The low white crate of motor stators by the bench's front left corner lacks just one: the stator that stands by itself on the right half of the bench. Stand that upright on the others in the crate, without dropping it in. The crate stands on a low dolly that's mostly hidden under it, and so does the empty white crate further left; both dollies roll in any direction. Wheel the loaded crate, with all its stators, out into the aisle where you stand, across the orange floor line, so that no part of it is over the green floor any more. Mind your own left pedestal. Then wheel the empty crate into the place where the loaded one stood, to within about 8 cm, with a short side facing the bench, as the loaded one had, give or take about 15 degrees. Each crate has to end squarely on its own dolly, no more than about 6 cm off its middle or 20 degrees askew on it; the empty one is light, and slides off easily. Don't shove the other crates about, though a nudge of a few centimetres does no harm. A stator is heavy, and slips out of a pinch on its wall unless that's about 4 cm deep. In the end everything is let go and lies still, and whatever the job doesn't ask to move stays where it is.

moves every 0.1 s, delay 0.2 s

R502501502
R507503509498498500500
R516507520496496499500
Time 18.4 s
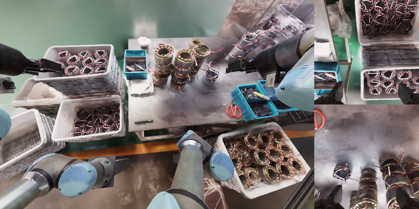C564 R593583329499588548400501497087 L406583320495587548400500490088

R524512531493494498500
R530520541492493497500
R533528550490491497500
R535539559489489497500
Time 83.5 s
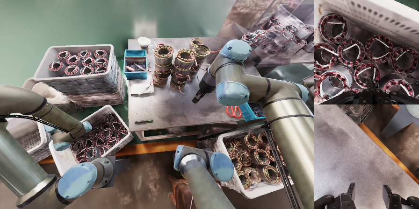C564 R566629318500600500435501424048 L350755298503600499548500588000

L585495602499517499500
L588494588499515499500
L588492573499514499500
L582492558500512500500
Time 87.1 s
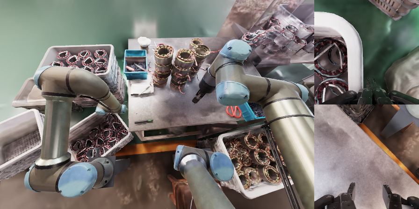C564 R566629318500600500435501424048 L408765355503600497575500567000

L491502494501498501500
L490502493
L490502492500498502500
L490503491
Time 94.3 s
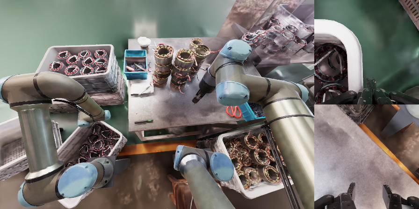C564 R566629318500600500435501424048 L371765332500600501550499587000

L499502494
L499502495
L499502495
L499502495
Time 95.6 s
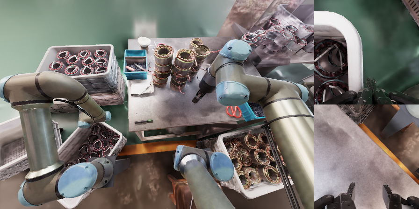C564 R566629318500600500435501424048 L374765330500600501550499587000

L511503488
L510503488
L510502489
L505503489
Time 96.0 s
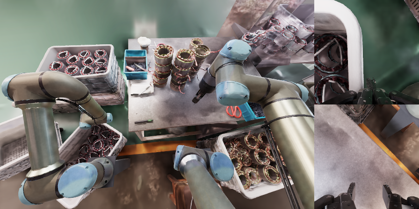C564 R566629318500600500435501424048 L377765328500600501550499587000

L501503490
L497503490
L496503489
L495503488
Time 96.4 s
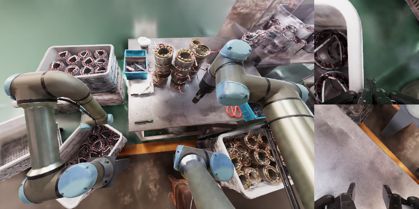C564 R566629318500600500435501424048 L378765327500600501550499587000

L494503487
L494502487498499500500
L493502487499498500500
L494503487
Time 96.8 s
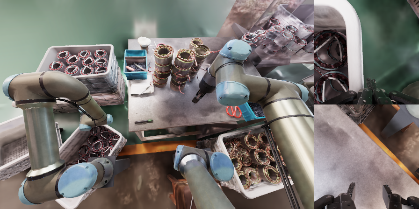C564 R566629318500600500435501424048 L377765325500600501549499587000

L493502487499498500500
L494503487
L494502487498498500500
L494502487
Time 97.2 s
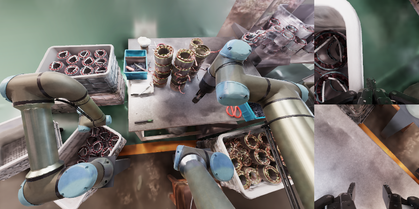C564 R566629318500600500435501424048 L375765322501600501547498588000

L494502488498498500500
L500500500500500500500
L500500500
L503500504
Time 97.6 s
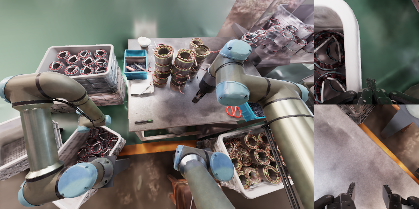C564 R566629318500600500435501424048 L373765321501600501546499589000

L502500501
hold
hold
hold
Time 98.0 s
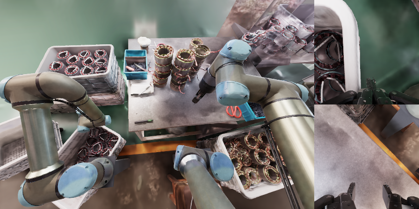C564 R566629318500600500435501424048 L374765322500600501546499589000

L499501499
L498501498499500501500
L497501497
L498502497
L498501498
L498501497
L497501496500499500500
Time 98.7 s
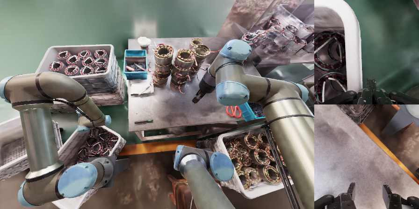C564 R566629318500600500435501424048 L373765322500600500546500589000

L498501496
L497501495
L497502494
L496502492499499500500
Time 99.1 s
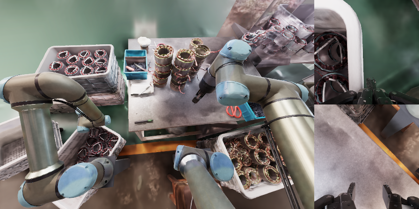C564 R566629318500600500435501424048 L373765322500600501546499589000

L495502491
L495502489498498500500
L494502488
L494502488498498500500
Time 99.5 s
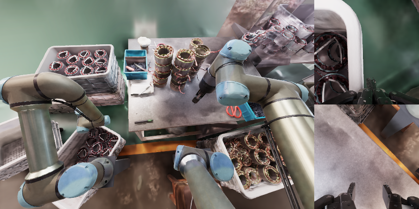C564 R566629318500600500435501424048 L371765321500600501545499589000

L494502488
L494502488499498500500
L494502488
L494502487499498500500
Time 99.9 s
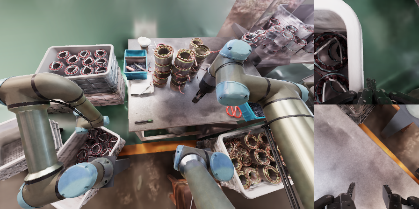C564 R566629318500600500435501424048 L370765319500600501543499590000

L494502487
L494502487498498500500
L494502487
L494502487499498500500
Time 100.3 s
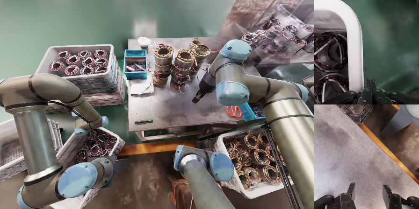C564 R566629318500600500435501424048 L368765317500600501542499591000

L494502487
L494502487499498500500
L495503487
L495503487498498500500
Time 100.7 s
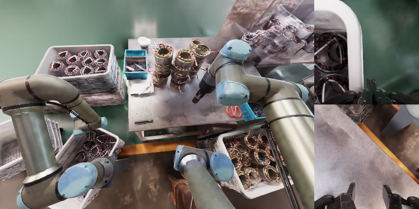C564 R566629318500600500435501424048 L365765314500600502540499592000

L495502487
L495502486498498500500
L494502486
L494502486499498500500
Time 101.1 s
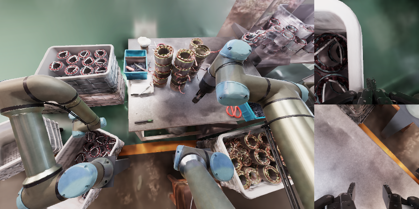C564 R566629318500600500435501424048 L364765312500600501538499592000

L495502487
L495502488499498500500
L496502488
L495502487498498500500
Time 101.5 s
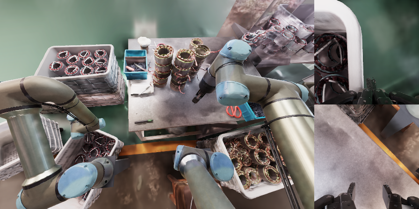C564 R566629318500600500435501424048 L362765309500600501536499593000

L495502487498498500500
L495502487
L495502487499498500500
L495502487
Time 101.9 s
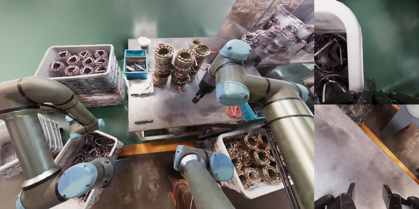C564 R566629318500600500435501424048 L360765307500600501534499594000

L495502487499498500500
L496502486
L496502486498498500500
L496502486
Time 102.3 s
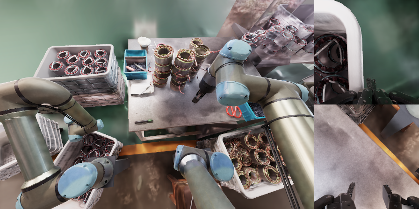C564 R566629318500600500435501424048 L358765304500600501533499595000

L495502486499498500500
L496502487
L496502487499498499500
L496502487
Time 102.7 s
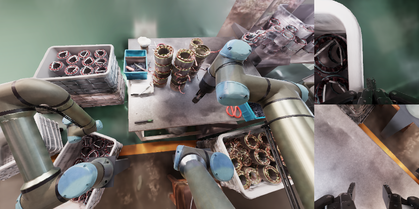C564 R566629318500600500435501424048 L356765302499600502531499595000

L496502487498498499500
L496502487
L496502488499498500500
L496502487
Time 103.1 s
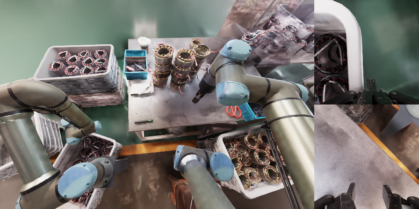C564 R566629318500600500435501424048 L355765299500600501529499596000

L496502487499498500500
L496502486
L496502485498498500500
L496502485
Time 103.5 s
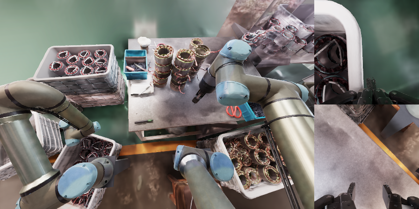C564 R566629318500600500435501424048 L353765297500600501527499596000

L496502485499498500500
L496502486499498500500
L497502486
L497502486498498500500
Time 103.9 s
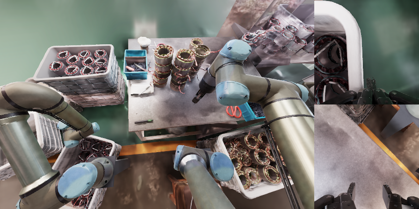C564 R566629318500600500435501424048 L351765294500600502525499597000

L497502486
L496502486498498500500
L497502485499498499500
L497502486
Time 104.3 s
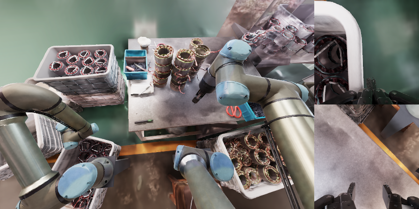C564 R566629318500600500435501424048 L350765291500600501523499597000

L497502486499498499500
L499502489
L499502490
L499502490499499500500
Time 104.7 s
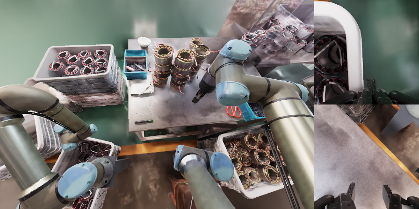C564 R566629318500600500435501424048 L348765288500600501521499598000

L499502490
L498502489
L499502489498499500500
L499502489
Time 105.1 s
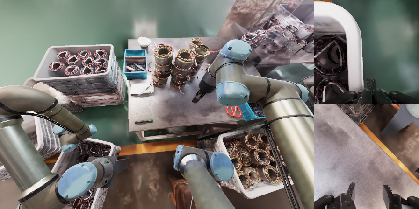C564 R566629318500600500435501424048 L348765287500600502521499598000

L500502490
L500502491
L500502491499499500500
L500502491
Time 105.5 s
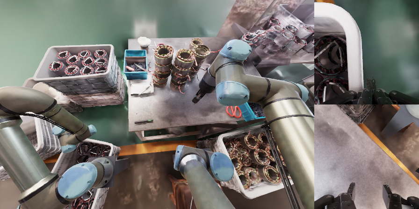C564 R566629318500600500435501424048 L347765285500600501520499598000

L500502491
L500502491
L500502492498499499500
L501502493
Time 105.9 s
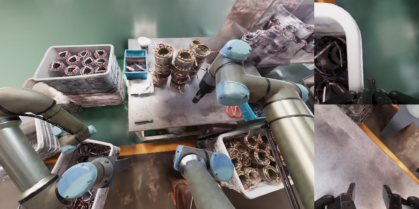C564 R566629318500600500435501424048 L346765284499600501519499598000

L501502493
L500501493
L500501493
L499501492
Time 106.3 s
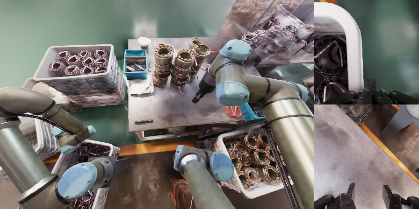C564 R566629318500600500435501424048 L346765283500600501518499598000

L500501492499499500500
L500501493
L500501493
L500502494
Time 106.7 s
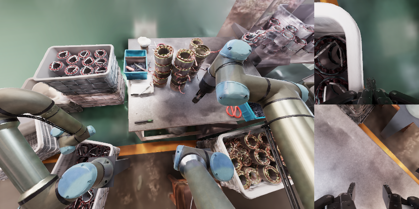C564 R566629318500600500435501424048 L346765282500600501518499598000

L501502494
L501502495
L501502495
L501502495
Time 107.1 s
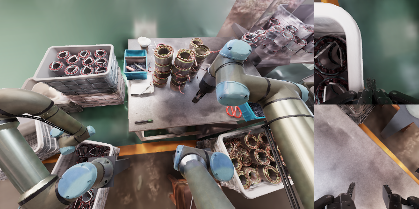C564 R566629318500600500435500424048 L345765282500600501517499598000

L501502495
L501502495
L501502495
L501502494
L500501493499499500500
L500502492
L500502491
L500502491
L500502490499499499500
L499502490
L499502489499498499500
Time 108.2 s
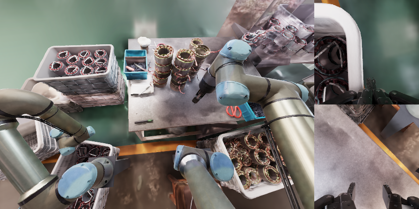C564 R566629318500600500435501424048 L345765281500600501517499599000

L499502489
L499501489
L499501488499499500500
L499501488
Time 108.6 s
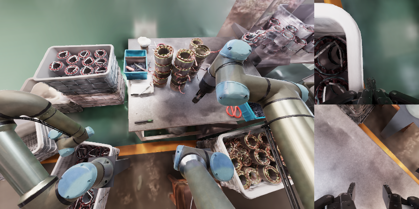C564 R566629318500600500435501424048 L344765279500600501515499599000

L498502487499498500500
L498502487
L498502486498498500500
L498502485498498499500
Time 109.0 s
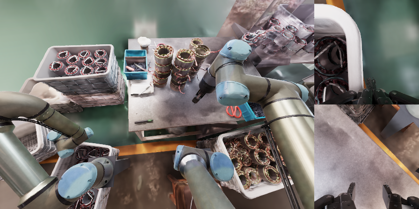C564 R566629318500600500435500424048 L343765276500600502513498599000

L498502485
L498502485499498499500
L499502486
L498501487499498500500
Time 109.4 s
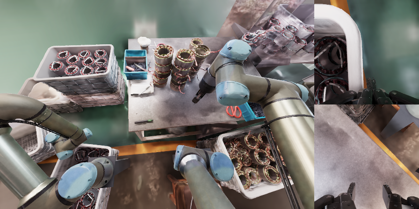C564 R566629318500600500435501424048 L341765272500600501511499599000

L498501487499498500500
L498501486
L498501485499498500500
L499502485499498500500
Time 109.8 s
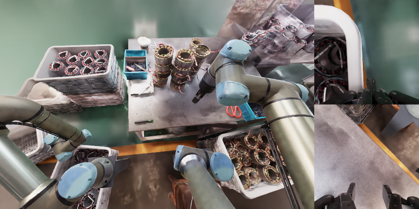C564 R566629318500600500435501424048 L340765270500600501509499600000

L499502486
L499502486499498499500
L499502486
L499502485499498499500
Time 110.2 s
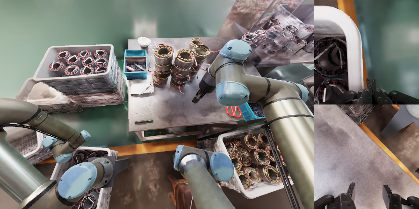C564 R566629318500600500435501424048 L339765266500600501507499600000

L499501486499498500500
L499501487
L499501486499498500500
L499502486
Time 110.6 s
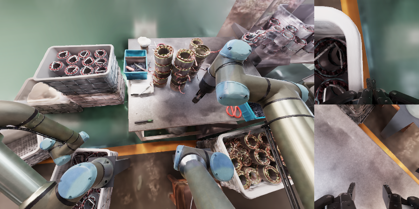C564 R566629318500600500435501424048 L338765263499600501505499600000

L500502485499498499500
L500502486
L500502486499498499500
L500502486
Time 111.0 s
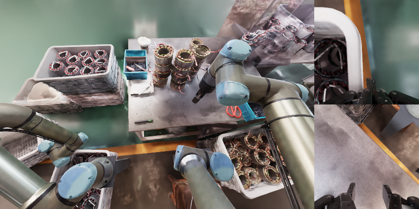C564 R566629318500600500435501424048 L337765260500600502503498600000

L499501486499498500500
L500501486499498500500
L500501485
L500502485499498499500
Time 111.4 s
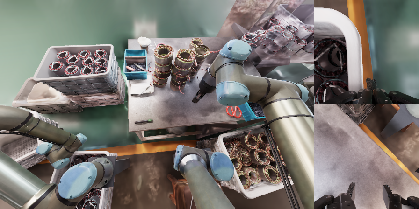C564 R566629318500600500435501424048 L336765256499600501501499600000

L500502485
L500502486499498499500
L500502487499498499500
L500501487
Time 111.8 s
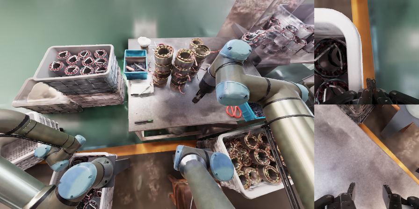C564 R566629318500600500435500424048 L335765252500600501499499600000

L500501487499498500500
L500501486
L500501486499498500500
L500502486499498499500
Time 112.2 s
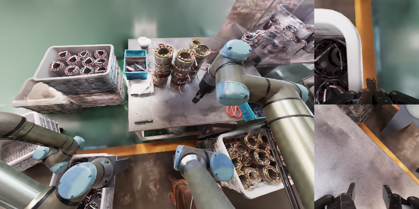C564 R566629318500600500435501424048 L334765249499600501496499600000

L500502486
L500502486499498499500
L500501487
L500501487499498500500
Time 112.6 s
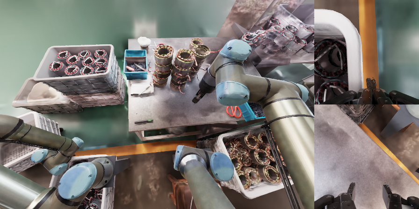C564 R566629318500600500435501424048 L333765245500600501494499600000

L500501488
L500501487499498500500
L500501486
L500501485499498499500
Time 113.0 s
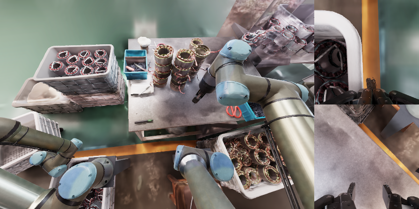C564 R566629318500600500435501424048 L333765242499600501492499600000

L501502486499498499500
L501502487
L500501487500498500500
L500501488
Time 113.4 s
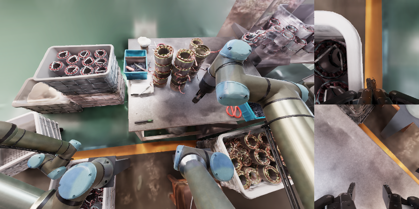C564 R566629318500600500435501424048 L332765238500600500490500599000

L500501491
L502502496
L502501502
L501501506
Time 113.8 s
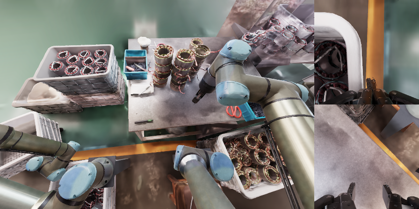C564 R566629318500600500435500424048 L332765236499600501489499599000

L500492510499508499500
L498483513499516500500
L498466520500523500500
L498456525500524500500
